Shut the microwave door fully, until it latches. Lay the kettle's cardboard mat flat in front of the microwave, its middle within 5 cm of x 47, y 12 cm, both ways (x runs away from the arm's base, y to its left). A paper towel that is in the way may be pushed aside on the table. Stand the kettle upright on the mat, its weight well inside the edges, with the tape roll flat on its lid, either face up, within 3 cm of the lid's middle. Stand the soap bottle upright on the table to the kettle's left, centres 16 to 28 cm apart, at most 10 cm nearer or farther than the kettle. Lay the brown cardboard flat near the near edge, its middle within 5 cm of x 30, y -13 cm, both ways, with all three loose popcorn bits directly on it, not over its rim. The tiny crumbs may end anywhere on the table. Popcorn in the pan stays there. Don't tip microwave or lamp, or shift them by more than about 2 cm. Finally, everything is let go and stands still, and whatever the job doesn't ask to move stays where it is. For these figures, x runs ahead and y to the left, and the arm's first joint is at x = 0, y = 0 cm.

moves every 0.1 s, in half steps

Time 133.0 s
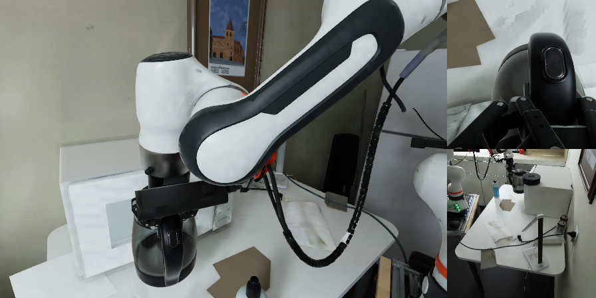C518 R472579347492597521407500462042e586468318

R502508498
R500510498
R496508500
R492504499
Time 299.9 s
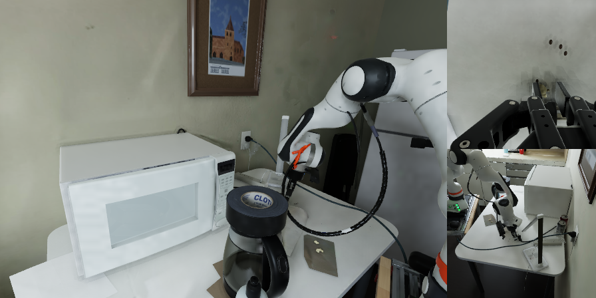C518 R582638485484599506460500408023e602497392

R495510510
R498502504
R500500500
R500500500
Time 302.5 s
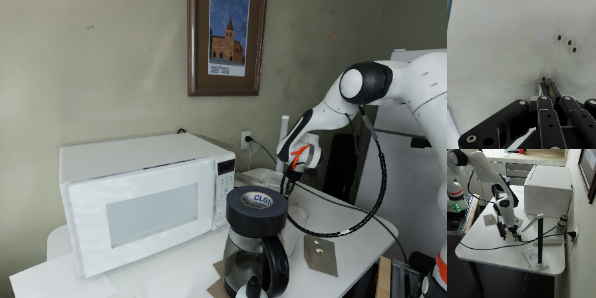C518 R581638487484598507461501408007e602499393

R502500494
R502500494
R502500494
R507472490
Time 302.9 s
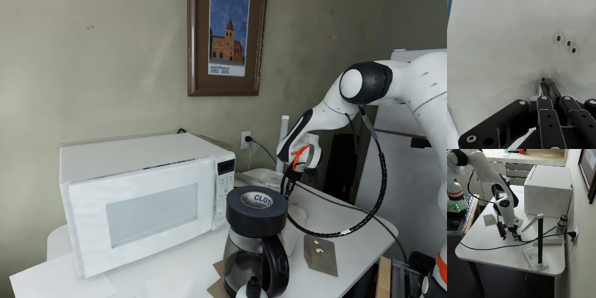C518 R582638486484599507461500408007e602498393

R509446487
R511414487
R509388489
R500402494
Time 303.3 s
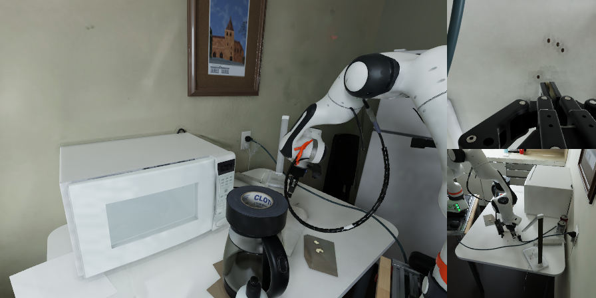C518 R585631484486599505461499408007e603494390

R496426496
R492456499
R492476503
R492484507
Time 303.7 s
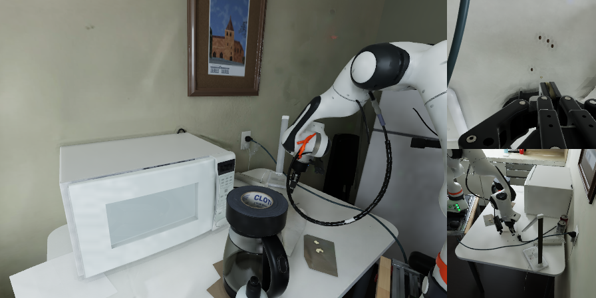C518 R585626482485599505461499408007e604489386

R491484511
R493482512
R493484512
R495488510
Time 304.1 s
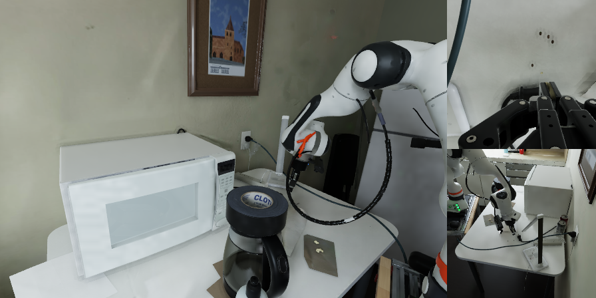C518 R584624483485599506461499408007e604489386

R497494508
R500500504
R500504502
R500504502
R500504502
R500504502
R500504502
R500504502
R500504502
R500504502
R500504502
R500504502
R500504502
R500504502
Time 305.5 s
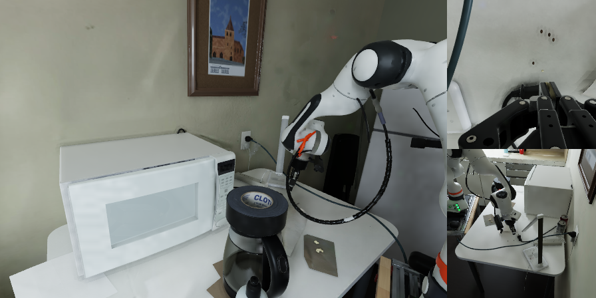C518 R584624483485599506461500408007e604488386

R500502504
R500500504
R500500504
R500500504
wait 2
R498500472500496500493
R496500442498492498493
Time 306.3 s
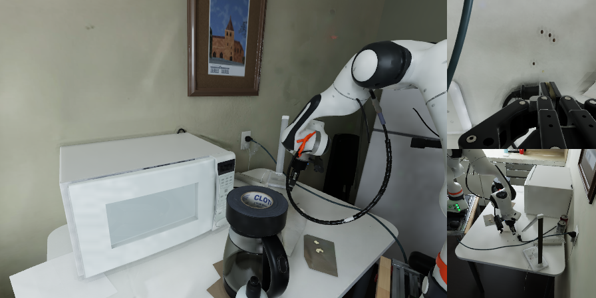C518 R584624483485599506461500408007e604488386

R496500438496492498493
R496494414496488496493
R496484400496484494493
R497480384495480492493
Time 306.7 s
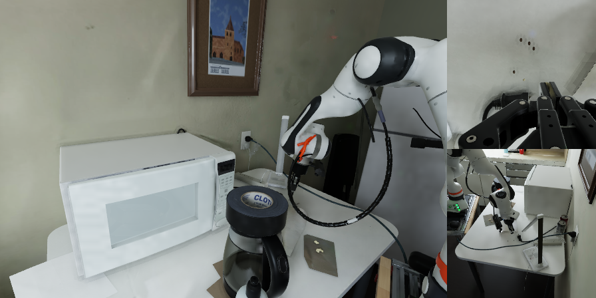C518 R583627475486599503463498407007e603486384

R500476400496484494493
R503476396496484494493
R505476392497482492493
R506478380495480492493
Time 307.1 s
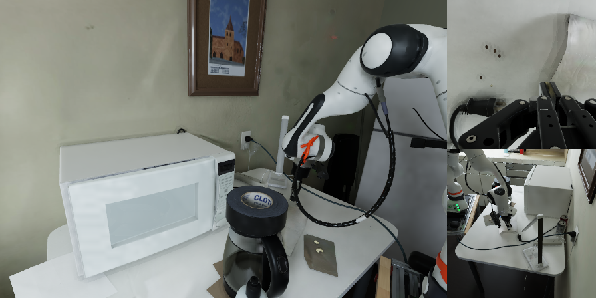C518 R581626463489599500469496405007e603482378

R506480400496484494493
R509478398496486494493
R509478394497484492493
R509480384497482492493
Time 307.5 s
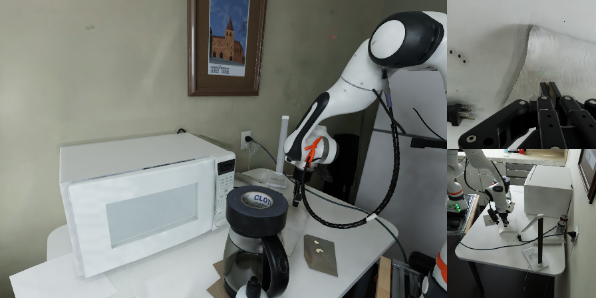C518 R581626451491600496476494403007e603478373

R508480404499486492493
R508478402498488494493
R509478398497488492493
R509480386495486492493
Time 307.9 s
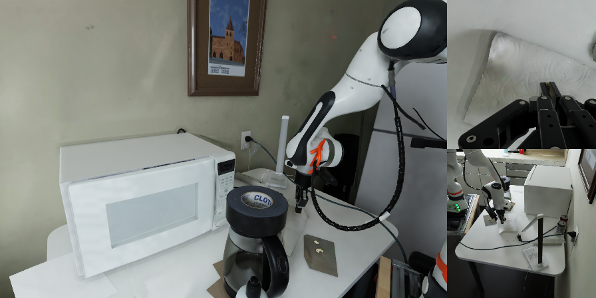C518 R580626439495600493482493402007e603474368

R508480406496490494493
R508480402498490494493
R508478400498488494493
R509480388497486492493
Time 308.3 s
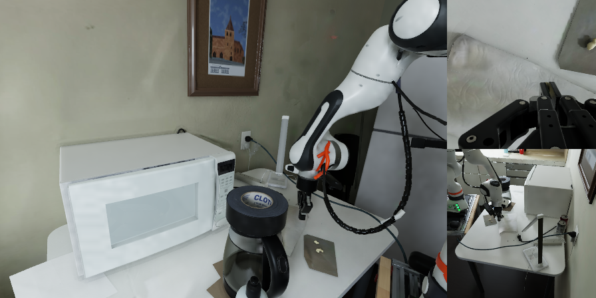C518 R580626427498600491488491401007e604471363

R508480408498490494493
R508480406498490494493
R508480400496488494493
R507480390496488494493
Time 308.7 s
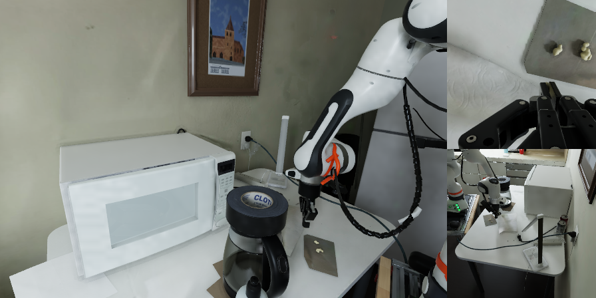C518 R579626416502599488493488401007e605468358

R508480410498490496493
R508484406498490496493
R508490402496488496493
R507494394496486494493
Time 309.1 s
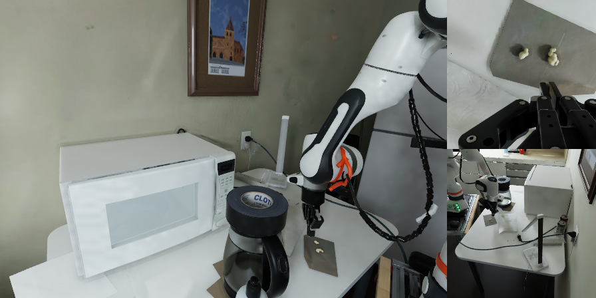C518 R580626404506599486498486401007e606466353

R506510402498488496493
R507518418500492498493
R510524435
R511518455
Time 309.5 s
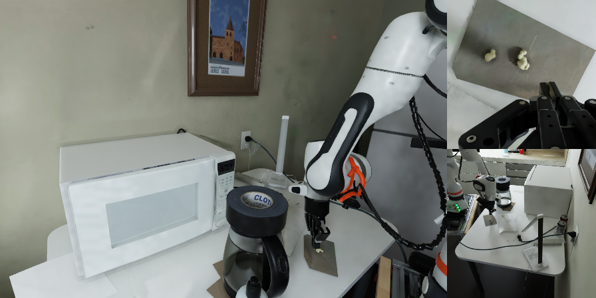C518 R580629394508599485502485401007e605466352

R510520467
R508524474
R505526478
R505526478
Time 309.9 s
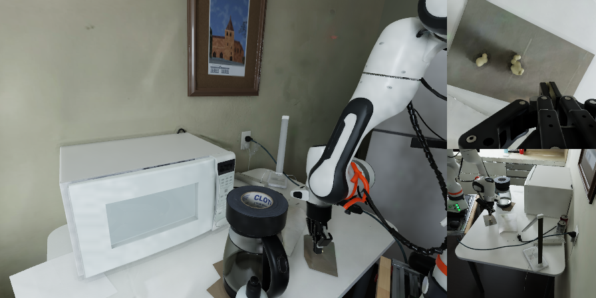C518 R581632392508599486502486401007e604467354

R505524478
R505522480
R505520480
R507518482
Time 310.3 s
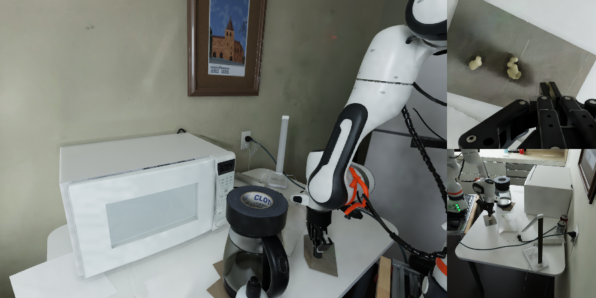C518 R581635391508599486502486401007e601469357

R507512484498498500514
R507506486498498500513
R507502488498498500513
R505500490
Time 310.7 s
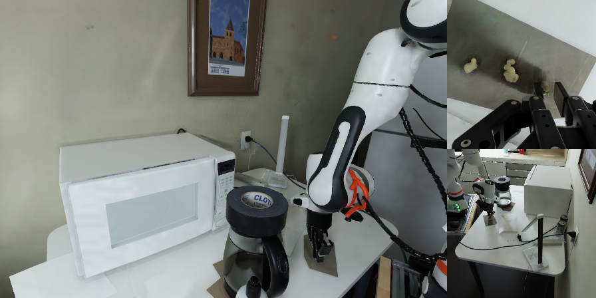C518 R581637390509599485501485401020e600469358

R505498492
R505498492
R505498492
R505498492
R503498492
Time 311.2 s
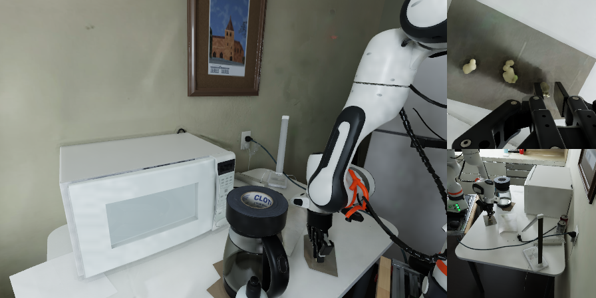C518 R581637390509599485502485401020e600469358

R502498494
R500498496
hold
hold
R498496500
R498496500
R498496500
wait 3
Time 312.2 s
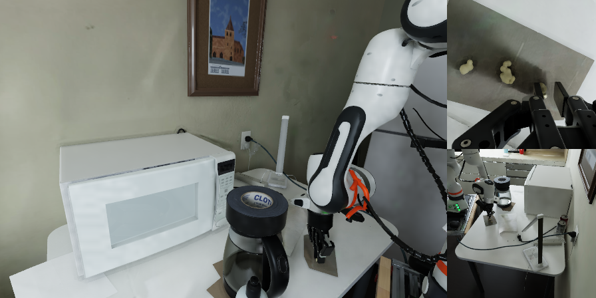C518 R582637389509598485502485401020e600469357

hold
hold
hold
hold
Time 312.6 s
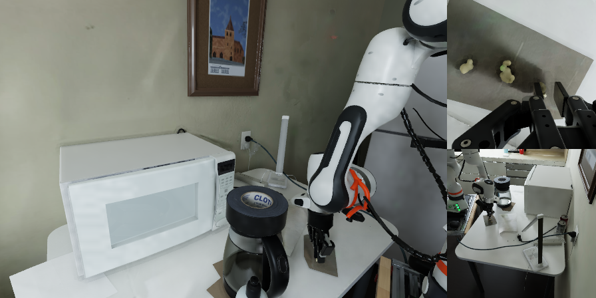C518 R581636389508599485503485401020e601468356

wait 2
R498476504
R495450510
R493418518
R494394524
R498376538500502498516
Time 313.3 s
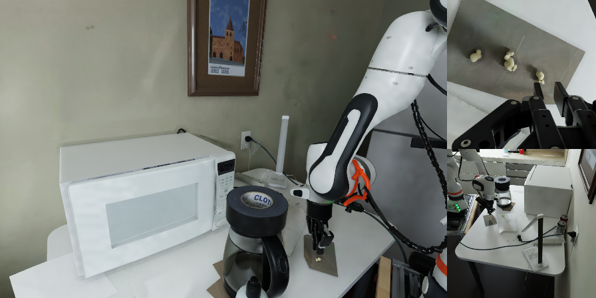C518 R580627391508599485503484401021e607465349

R501366548502502498516
R504362558502502498527
R508364565502502496518
R515402551500502496514
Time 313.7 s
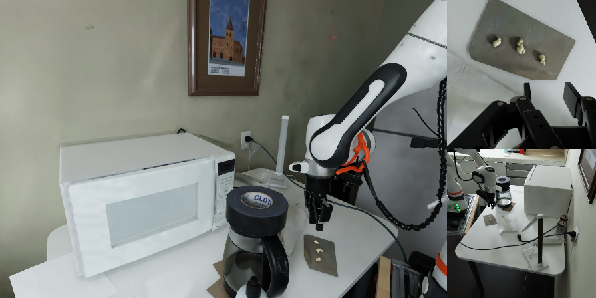C518 R578608397506599485504485401046e618461335

R518442537500502494508
R521478521500502494500
R521496515499502492500
R521502515499502492500
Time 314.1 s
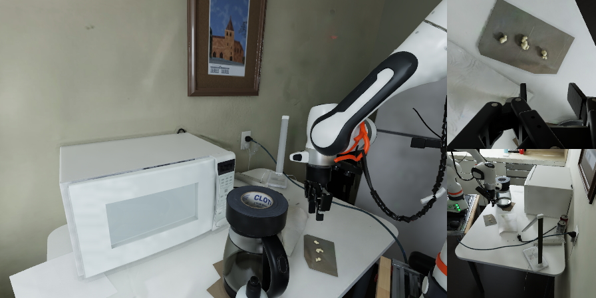C518 R578603399505599486503486401050e622461331

R521502515499502492500
R517502515499502492500
R509502513
R503502510
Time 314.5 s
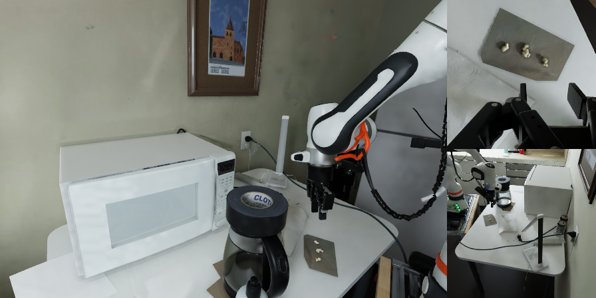C518 R580603400508599485502485401050e621461331

R500504506
R498504504
hold
hold
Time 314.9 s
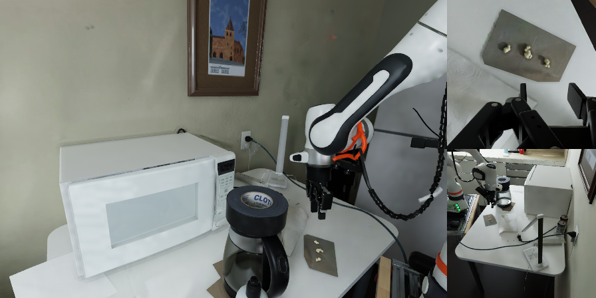C518 R580604401509598485502484401050e620461333

hold
hold
R498498498
R498498498
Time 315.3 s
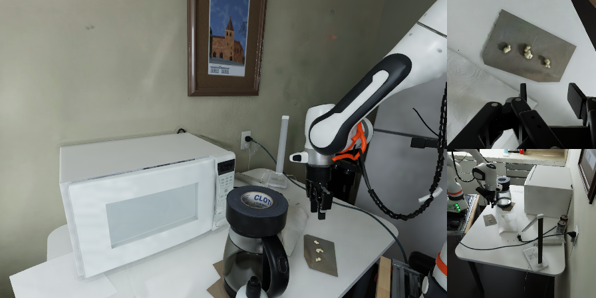C518 R580604401509598485502484401050e620461333

R498498498
R498498498
R498498498
R498498498
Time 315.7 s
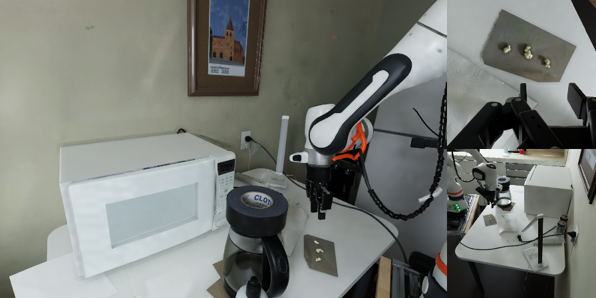C518 R580604401509598485502484401050e620461333

hold
hold
hold
hold
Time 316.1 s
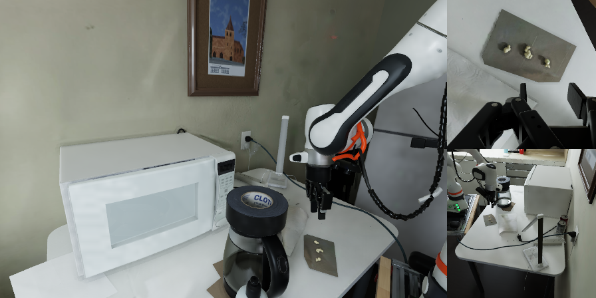C518 R580604401509598485502484401050e620461333

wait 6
R500500496
R500500496
R500500496
R500500496
done
